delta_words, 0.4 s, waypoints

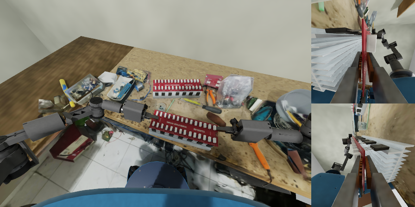R 276 461 172, -94 25 21, 24 97 -5, 4. L -6 463 230, 96 20 -20, 18 -98 -9, 7. Base. Head 0 56. Camera 554, -1 83 56, 100 1 0

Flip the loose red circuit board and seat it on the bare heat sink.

R down 14 tipnear 2 tipright 1 close 4 L down 13 away 1 tipnear 1 tipleft 2 close 7 B500500500
